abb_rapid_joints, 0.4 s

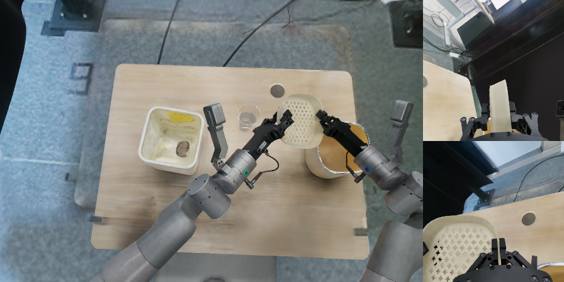R joints 5 8 21 -90 20 48 41, 534 -253 197, 80 52 -31, 27 -77 -59, 3. L joints -18 6 49 -86 -78 -1 14, 510 -140 239, 76 -63 -13, -23 -46 86, 29. Camera 262 19 890, 27 1 -96, 2 -100 0
T_ROB_R: MoveAbsJ [4.8,8.0,21.1,-89.9,20.3,47.5,41.1], vmax, fine, tool0;
T_ROB_R: g_MoveTo 2.7;
T_ROB_L: MoveAbsJ [-18.0,6.4,48.9,-86.3,-78.4,-1.0,13.6], vmax, fine, tool0;
T_ROB_L: g_MoveTo 28.7;

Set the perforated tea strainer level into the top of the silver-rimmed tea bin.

T_ROB_R: MoveAbsJ [4.8,8.1,21.0,-89.9,20.4,47.6,41.1], vmax, fine, tool0;
T_ROB_R: g_MoveTo 0.0;
T_ROB_L: MoveAbsJ [-18.0,6.3,48.9,-86.4,-78.3,-1.0,13.5], vmax, fine, tool0;
T_ROB_L: g_MoveTo 56.7;
